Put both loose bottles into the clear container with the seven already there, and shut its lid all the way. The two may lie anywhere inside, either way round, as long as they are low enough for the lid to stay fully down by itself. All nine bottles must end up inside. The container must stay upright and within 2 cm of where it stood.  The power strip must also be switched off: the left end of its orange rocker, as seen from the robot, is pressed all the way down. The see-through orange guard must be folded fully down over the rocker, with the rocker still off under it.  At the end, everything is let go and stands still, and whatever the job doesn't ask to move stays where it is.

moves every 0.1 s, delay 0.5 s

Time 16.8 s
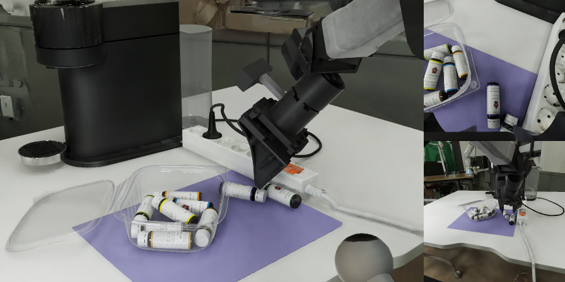C522 R524593445442577525542502591055

R495491502502498501500
R496492502
R498492503
R499492503
R499492504
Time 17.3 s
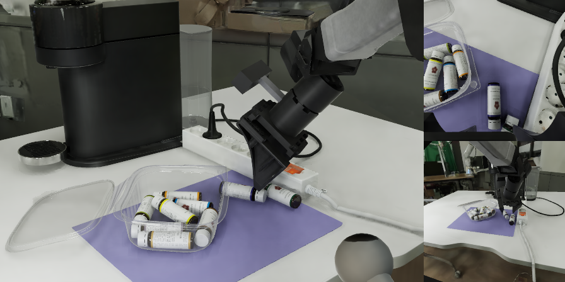C522 R524594445442577525541502591055

R500493504
R500494503
R500497501
R500497500
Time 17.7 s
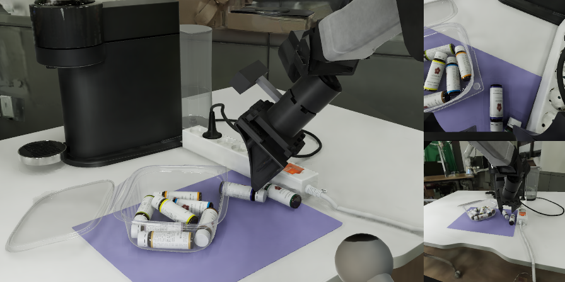C522 R523594444441577524540502592055

R501497500
R500498500
R500498500
R500498500
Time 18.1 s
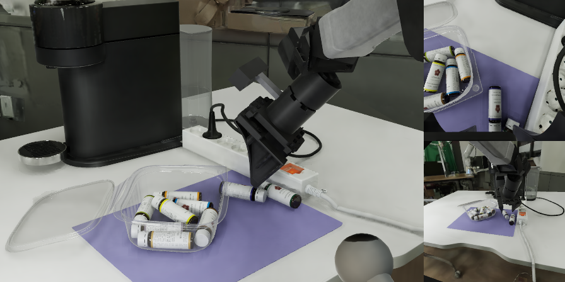C522 R522593445441577525540501592055

R500498500
R500498500
R500498500
R500498500
R500498500
R501498500
R491497505502493504500
R482495509503485507500
R477499512504482509500
R477513512503482508500
R485536500498488504500
R491546495496493501500
R494544494495496500500
R496537493494498500500
R497537493494499499500
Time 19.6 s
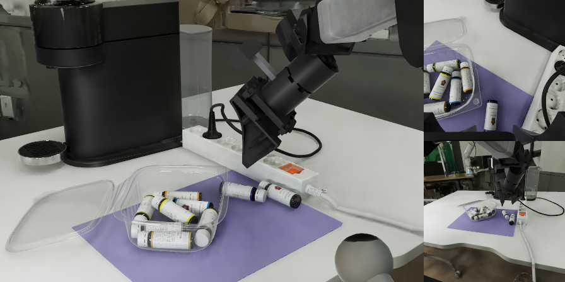C522 R518584450433571523529497596055

R498537494495499499500
R498538494495499499500
R499540492494499499500
R500543490493500498500
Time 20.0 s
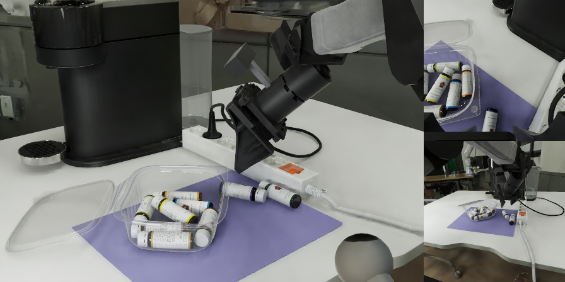C522 R515589451429568519522496597055

R500543489492500498500
R501541488492500498500
R501539488492500498500
R502537488492500498500
